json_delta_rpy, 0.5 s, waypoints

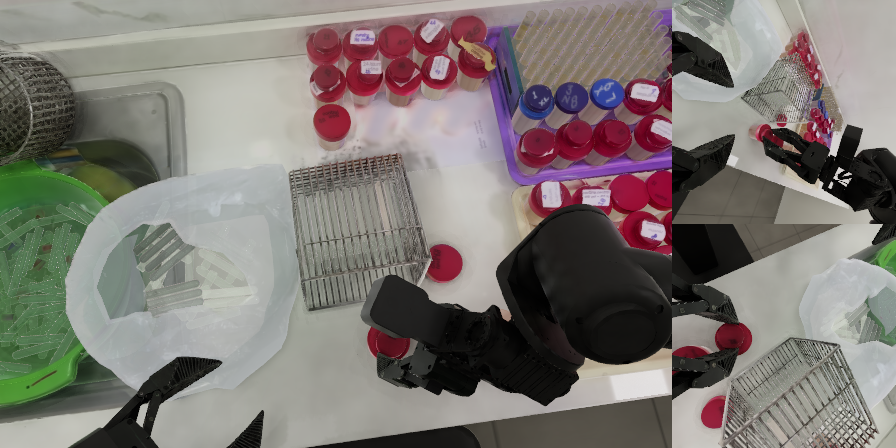R 266 -52 70, 22 34 -91, 85 -53 0, 35. L 230 124 156, 49 -69 -53, -82 -58 0, 68. Camera 179 28 829, 31 -4 -95, -13 -99 0

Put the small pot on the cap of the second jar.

{"right": {"position": {"x": 0.0, "y": 0.0, "z": 14.0}, "rotation": {"roll": 0.1, "pitch": -0.1, "yaw": -0.2}, "grip": 0.28}, "left": {"position": {"x": 0.6, "y": -0.1, "z": -0.7}, "rotation": {"roll": 0.1, "pitch": -0.1, "yaw": -0.5}, "grip": 0.71}}
